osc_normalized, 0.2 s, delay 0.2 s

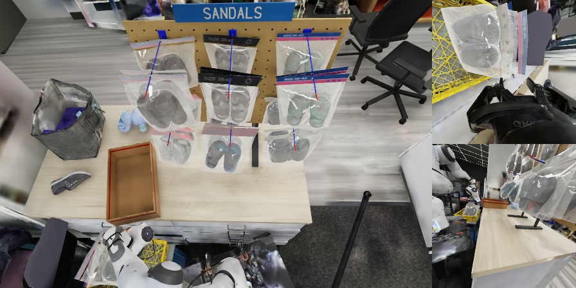R 464 510 13, 32 65 -69, 44 54 72, 67. Camera 10 -1 1447, 48 -12 -87, -35 -94 -6

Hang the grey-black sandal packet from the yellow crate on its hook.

[-0.012, -0.003, -0.058, 0.010, -0.015, -0.019, -0.54]
